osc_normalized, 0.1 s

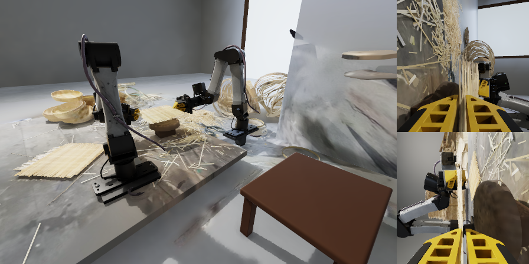R 271 -66 199, 14 98 -12, 1 -12 -99, 3. L 323 126 196, 37 -91 -20, -2 -22 98, 6. Camera -520 437 458, 70 -59 -40, -65 -76 0

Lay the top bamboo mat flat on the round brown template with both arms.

[-0.014, -0.012, -0.019, -0.001, -0.010, -0.007, 1.00, -0.008, -0.012, -0.017, -0.003, -0.006, -0.001, 1.00]
